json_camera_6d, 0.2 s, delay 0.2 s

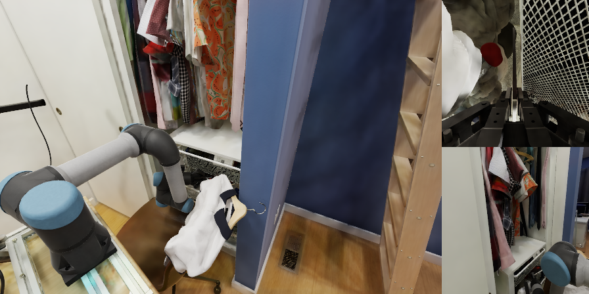R -75 181 1242, 93 3 36, 17 -92 -36, 7. Camera 636, -1 -83 -56
{"arm": {"position": [-0.075, 0.181, 1.242], "rotation": [-0.316, -0.399, 0.861, 0.172, -0.916, -0.362], "gripper": 0.007}}

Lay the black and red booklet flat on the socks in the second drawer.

{"arm": {"position": [-0.074, 0.183, 1.244], "rotation": [-0.315, -0.395, 0.863, 0.173, -0.918, -0.357], "gripper": 0.000}}
